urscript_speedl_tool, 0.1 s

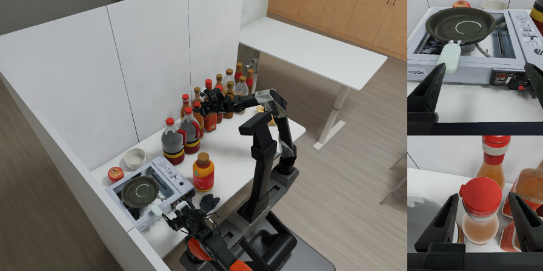R -34 937 1131, -74 42 52, 58 0 82, 56. L -127 1018 584, -66 22 72, 73 -4 68, 92. Camera 1154, 0 71 70, 100 0 0

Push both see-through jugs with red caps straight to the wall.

speedl(in_tool([0.000, 0.000, 0.000, 0.00, 0.00, 0.00]), a=5) # right
rq_move(95) # right
speedl(in_tool([0.200, -0.008, 0.068, 0.09, -0.76, -0.01]), a=5) # left
rq_move(0) # left
